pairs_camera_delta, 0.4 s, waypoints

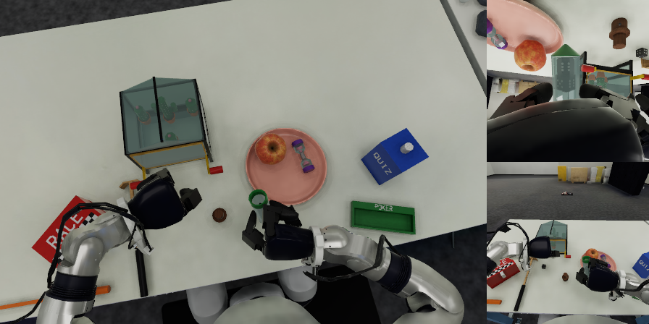R 38 97 622, -34 -58 74, -89 44 -6, 33, tips -20 63 131, -21 101 125, -47 35 52. L -140 63 637, 2 -18 98, 99 -11 -4, 21, tips 20 70 131, 16 93 128, 49 36 55. Camera 755, 0 -30 -95

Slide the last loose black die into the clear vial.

R: position x=+0 y=+0 z=+0 rotation rx=+0.0 ry=+0.0 rz=+0.0 grip=-33 thumb thumb_x=+0 thumb_y=+1 thumb_z=+0 index index_x=+0 index_y=+0 index_z=+0 | L: position x=-20 y=+38 z=+54 rotation rx=+8.7 ry=-3.8 rz=+0.4 grip=+6 thumb thumb_x=+0 thumb_y=+0 thumb_z=+0 index index_x=+0 index_y=+0 index_z=+0 middle middle_x=+0 middle_y=+0 middle_z=+0
